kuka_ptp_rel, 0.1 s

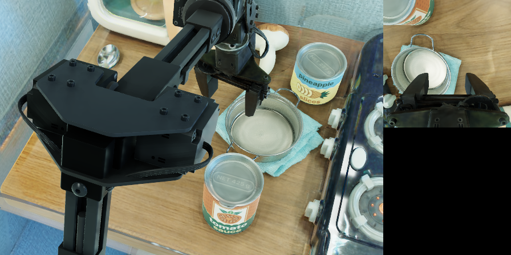R joints 2 26 -4 -3 67 12, 388 5 73, -3 -8 -100, 15 98 -9, 50. Camera 11 -97 609, 50 20 -84, 38 -92 0

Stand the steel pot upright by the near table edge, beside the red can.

PTP_REL {A1 0.00, A2 0.16, A3 0.28, A4 -0.10, A5 -0.47, A6 0.07}
